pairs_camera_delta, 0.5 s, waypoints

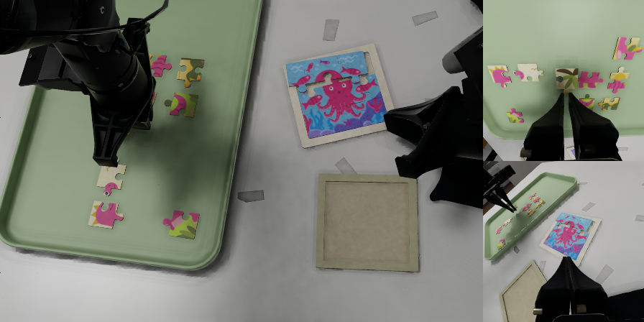R 166 -43 725, -63 -12 77, 71 -50 50, 0. L -115 -47 764, 13 38 92, 16 -92 35, 6. Camera 709, -14 -36 -92

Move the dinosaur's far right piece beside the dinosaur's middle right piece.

R: position x=+0 y=+0 z=+0 rotation rx=-0.1 ry=+0.0 rz=+0.0 | L: position x=+68 y=-106 z=+15 rotation rx=+0.0 ry=+0.0 rz=-0.3 grip=-4
